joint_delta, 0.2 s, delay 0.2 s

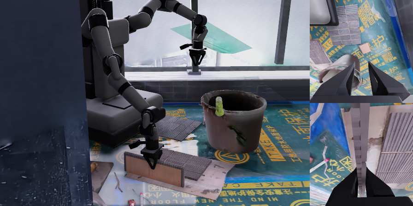R joints -40 18 -44 -33 -133 -51 8, 459 -292 67, 6 1 -100, -9 100 0, 13. L joints -22 111 -20 -121 -67 -68 -10, 303 405 361, 0 -1 -100, 1 100 -1, 35. Camera 1237 -1472 878, -51 79 -34, 84 55 0

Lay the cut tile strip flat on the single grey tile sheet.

R461600379360706480403487 L500500500500500500500499
